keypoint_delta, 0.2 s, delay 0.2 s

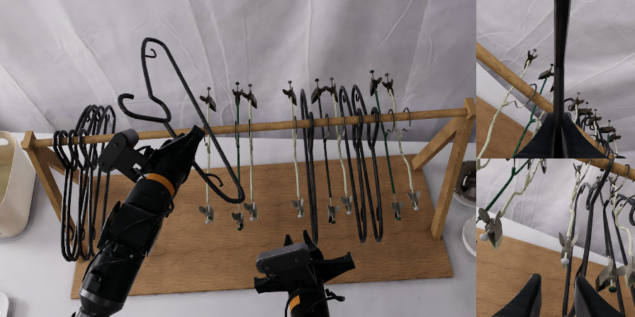R 46 769 338, -4 34 94, 95 -27 13, 25. L -141 626 458, 16 41 90, 65 -73 21, 3. Camera 1075, -6 83 56, 100 8 0

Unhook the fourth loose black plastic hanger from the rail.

R520520493502508498515523491 L500500500497503499503496501
